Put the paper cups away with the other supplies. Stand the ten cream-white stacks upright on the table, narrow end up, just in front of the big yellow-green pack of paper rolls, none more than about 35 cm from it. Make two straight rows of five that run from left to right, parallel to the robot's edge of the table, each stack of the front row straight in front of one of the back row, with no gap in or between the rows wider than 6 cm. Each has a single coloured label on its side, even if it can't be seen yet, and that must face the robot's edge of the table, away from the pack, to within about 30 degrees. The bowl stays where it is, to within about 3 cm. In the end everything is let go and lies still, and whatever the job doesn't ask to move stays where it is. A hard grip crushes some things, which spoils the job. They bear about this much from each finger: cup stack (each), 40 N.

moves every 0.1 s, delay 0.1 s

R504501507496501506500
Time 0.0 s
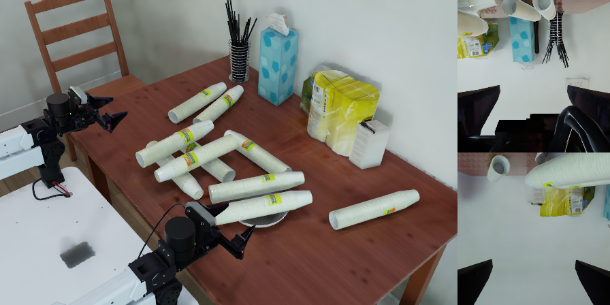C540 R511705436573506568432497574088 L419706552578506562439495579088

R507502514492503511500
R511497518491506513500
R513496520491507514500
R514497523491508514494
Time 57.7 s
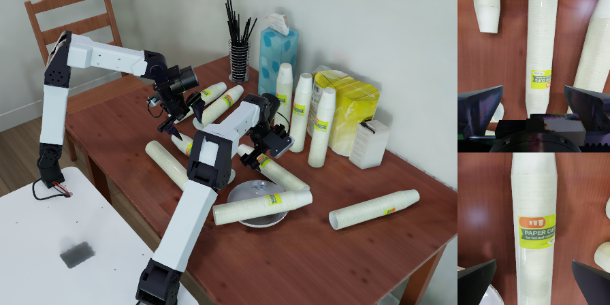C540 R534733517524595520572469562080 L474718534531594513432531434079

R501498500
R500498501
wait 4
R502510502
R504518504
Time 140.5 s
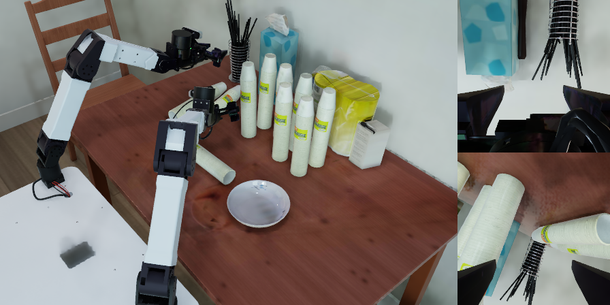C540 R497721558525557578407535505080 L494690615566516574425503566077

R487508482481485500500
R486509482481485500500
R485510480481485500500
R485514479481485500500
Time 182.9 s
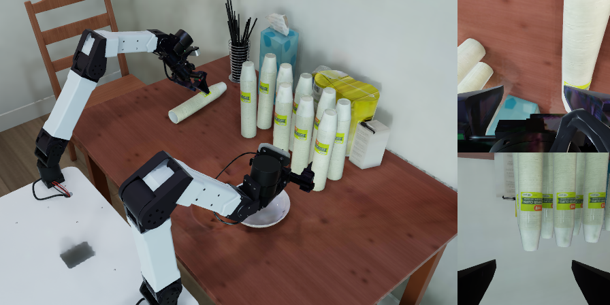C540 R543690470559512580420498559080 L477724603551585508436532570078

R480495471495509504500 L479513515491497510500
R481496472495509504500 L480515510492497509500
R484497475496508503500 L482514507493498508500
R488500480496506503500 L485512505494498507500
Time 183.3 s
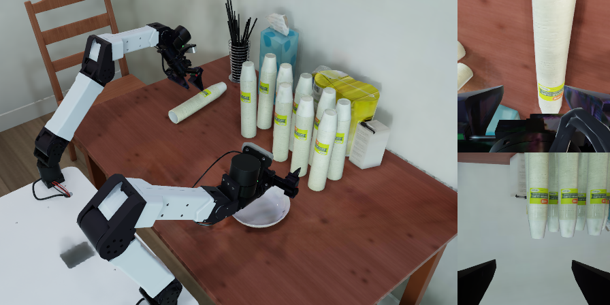C540 R536686461565515574425499566080 L472727608545589503432532566078

R491501484497505502500 L489511502495498505500
R492502486497505502500 L492512499496499504500
R493501488498504502500 L495511499497500503500
R494501489498504502500 L496509499498500503500
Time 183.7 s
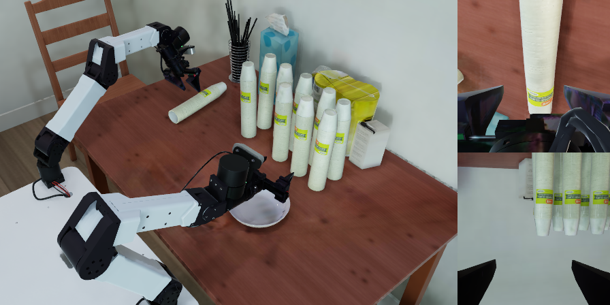C540 R533685456568518571428499570080 L470730610542591501430532563078

R495502491499503501500 L496508498498500503500
R496502492499503501500 L496508498498499503500
R497501492499503501500 L495508499498499503500
R496500492498503501500 L495508499498499503500
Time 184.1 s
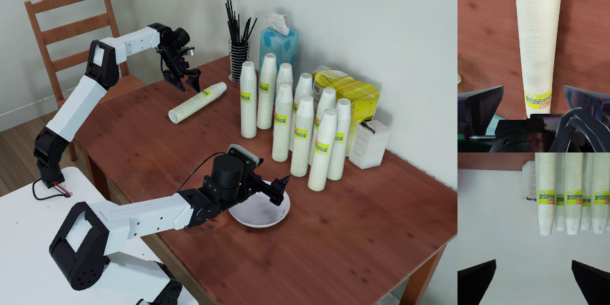C540 R531684454570519569430499571080 L470731610541591500429532563078

R497501493498503501500 L495508499498499503500
R499501495 L496507499498499502500
R500500497 L497506498
R501500498 L497505498
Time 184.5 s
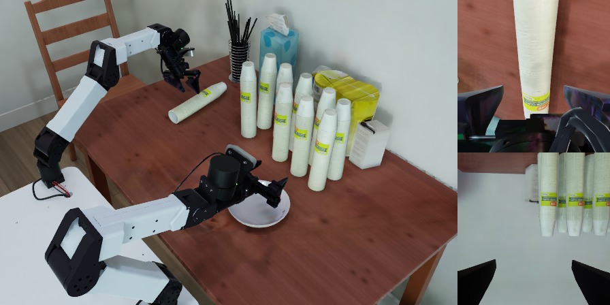C540 R530685453571521568431499572080 L469732610540591500429532563078

R501499498 L497505498
R501499498 L497505498
R501499498 L497505498
R501499498 L498504498
L498503498
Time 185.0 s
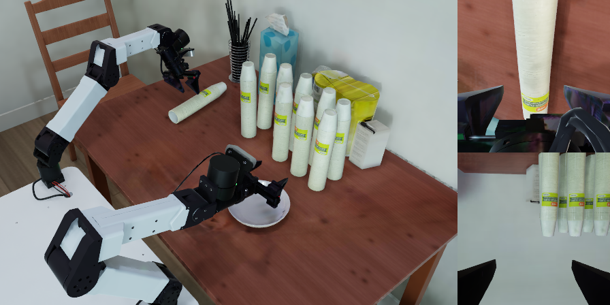C540 R530685452571521567431499573080 L469732610540592499428532562078

L499502499
hold
hold
hold
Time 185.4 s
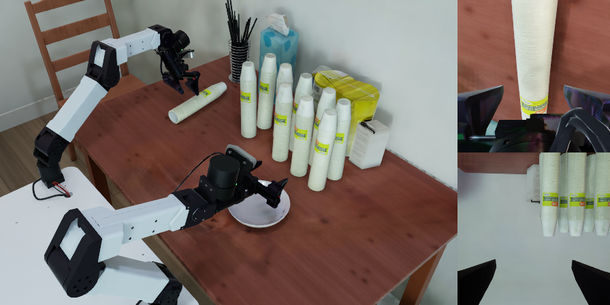C540 R530685452571521567432499573080 L468733610539592498428532562078

hold
hold
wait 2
L503510499
L506518498
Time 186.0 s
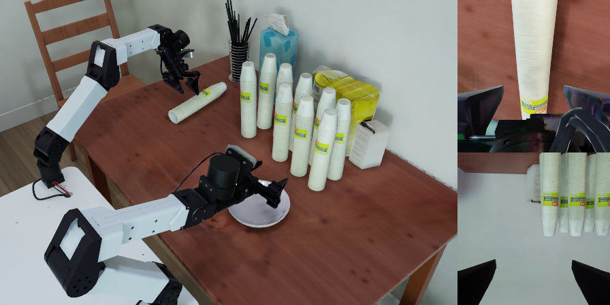C540 R530685452571521567432499573080 L469735609539592498428531562078

L506515499
L507511500
L506512500
L505513499
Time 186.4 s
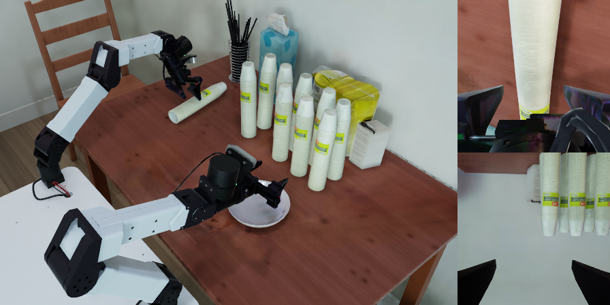C540 R530685452571521567432499573080 L470739609539592499428531562078

L505511499
L503507501
L503507501
L503508500
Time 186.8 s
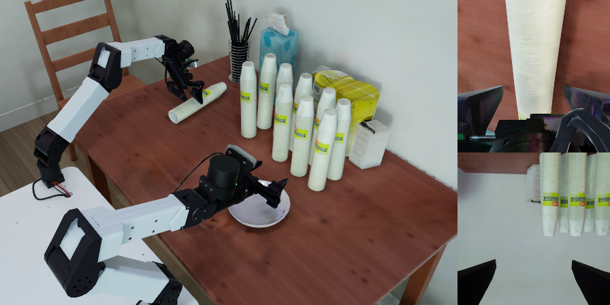C540 R530685452571521567432499573080 L472743609539592499428531562078

L503509499
L503509499
L502506500501500500460
L501503500501500500460
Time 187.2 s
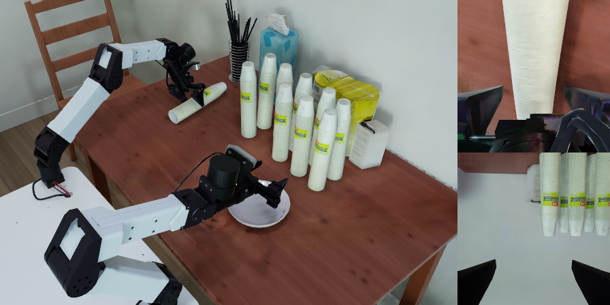C540 R530685452571521567432499573080 L473745608539592499428531562058

L501501500500500500463
L501499501500500500478
L500499501500500500478
L500499500500500500478
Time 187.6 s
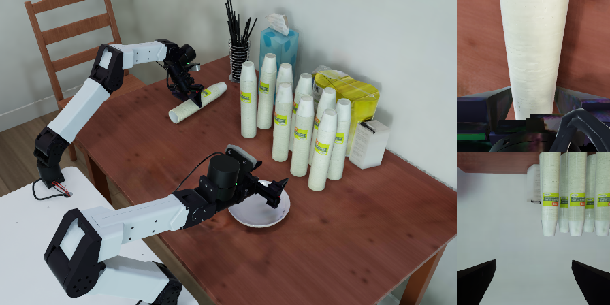C540 R530685452571521567432499573080 L473745608538592499428531562050

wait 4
L500490500
L501480500
L505468497503500499490
L508463493506499498490
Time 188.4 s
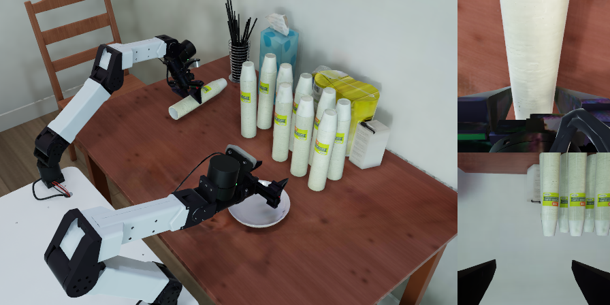C540 R530685452571521567432499573080 L473738608538593501427529562050

L507473494505500498490
L506485499503500498490
L501498502
L499499502
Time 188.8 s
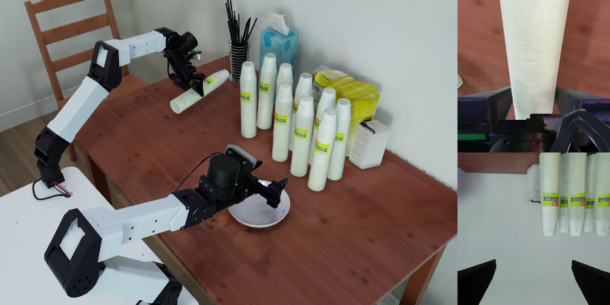C540 R530685452571521567432499573080 L475733607539592504428528563050

hold
hold
hold
hold
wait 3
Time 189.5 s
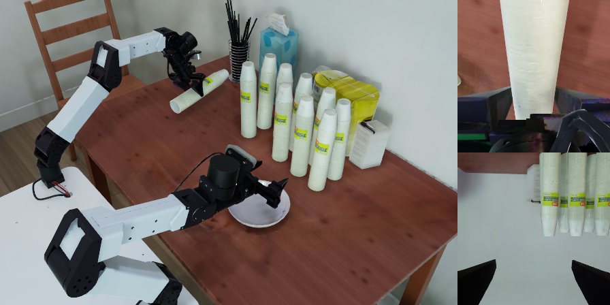C540 R530685452571521567432499573080 L475732607539592504428528563050

hold
L512493493504500497490
L524486487508500495490
L525484489508500495490
L525485485510500493490
L522489482513499493490
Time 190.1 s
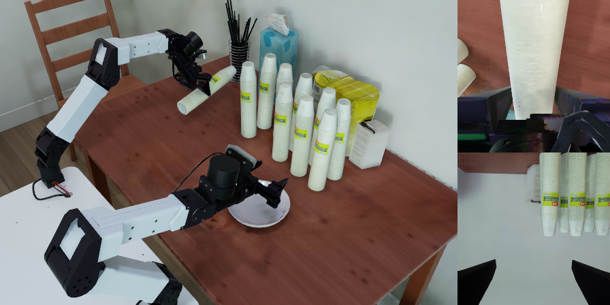C540 R530685452571521567432499573080 L483729600545588513429526566050

L521488486514498493490
L523486480515499490490
L518488476516498489490
L513489485513498491490
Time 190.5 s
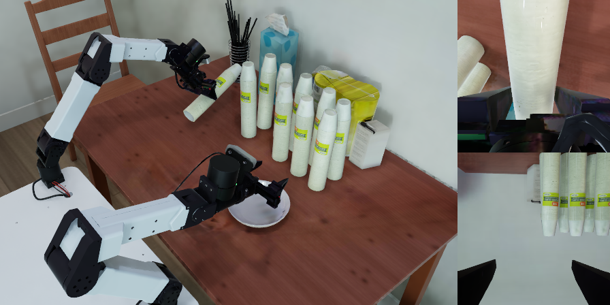C540 R530685452571521567432499573080 L488727591552582526431521569050

L512487483513498488490
L507489476515497487490
L506490485512498490490
L507486482512499488490
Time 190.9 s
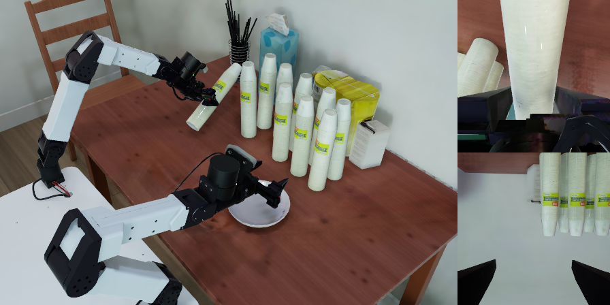C540 R530685452571521567432499573080 L491725581562569538434519572049

L501486478515498485490
L500484472517497483490
L503480470517498481490
L503476477516497480490
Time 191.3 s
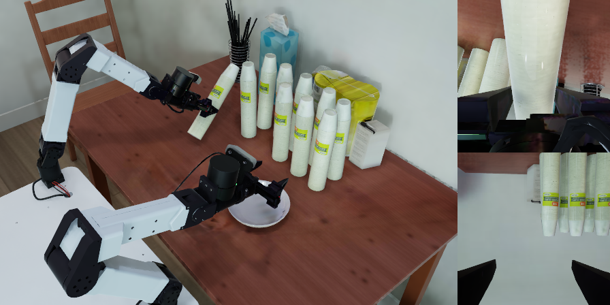C540 R530685452571521567432499573080 L490723570571552548436517575049

L504475480516497480490
L509473482517498480490
L513472482517498481490
L519475483517498482490
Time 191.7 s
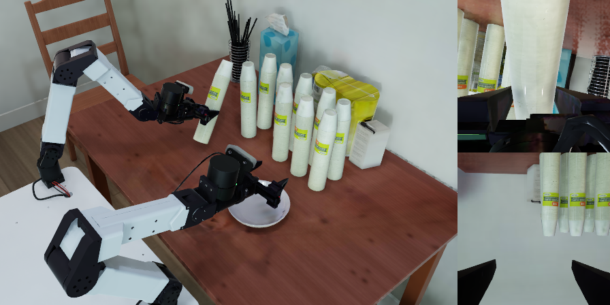C540 R530685452571521567432499573080 L494716561580521557440517578049

L523478484517497482490
L529483485516496483490
L532485486515496484490
L523489490511497489490
